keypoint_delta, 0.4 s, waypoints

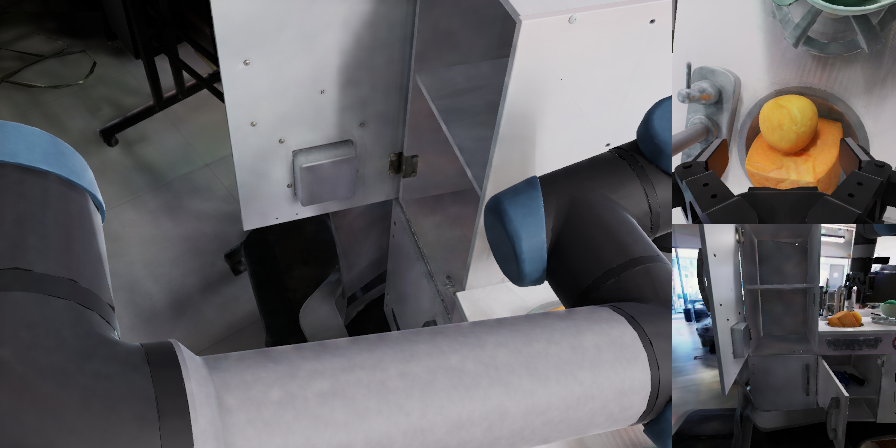R 309 627 419, 17 98 5, -86 17 -48, 85. Camera 807, 0 74 68, 100 0 0

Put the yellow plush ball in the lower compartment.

R504502499503498504496501499
